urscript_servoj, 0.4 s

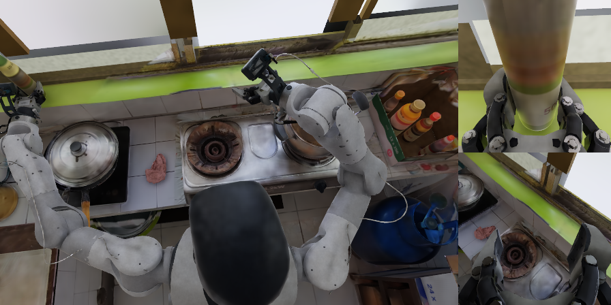R joints 6 -57 46 -96 -7 10 75, 475 -39 555, 63 69 -34, 76 -65 9, 84. L joints 39 -24 -59 -43 23 -25 -6, 607 710 368, 99 12 0, 12 -99 0, 49. Camera -8 -5 1207, 38 1 -93, -1 -100 -2
servoj([0.1100, -1.0030, 0.7982, -1.6742, -0.1137, 0.1804, 1.3170]) # right
rq_move(85) # right
servoj([0.6834, -0.4267, -1.0218, -0.7505, 0.4065, -0.4380, -0.1082]) # left
rq_move(156) # left

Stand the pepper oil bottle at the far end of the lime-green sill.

rq_move(84) # right
servoj([0.6625, -0.4522, -1.0113, -0.7137, 0.4290, -0.4504, -0.0954]) # left
rq_move(242) # left
